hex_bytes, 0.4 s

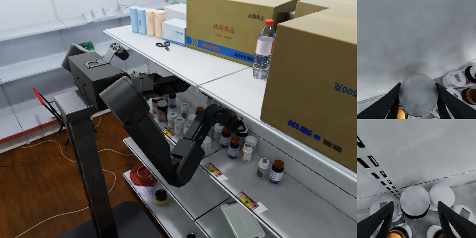R 288 737 1025, 75 60 28, 36 0 -93, 65. L 180 649 1197, 74 62 26, 34 0 -94, 49. Camera 870, 0 56 83, 100 0 0

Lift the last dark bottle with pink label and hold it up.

7FB7FE84F8008008005838027AA7CD81E7F87DAF1A
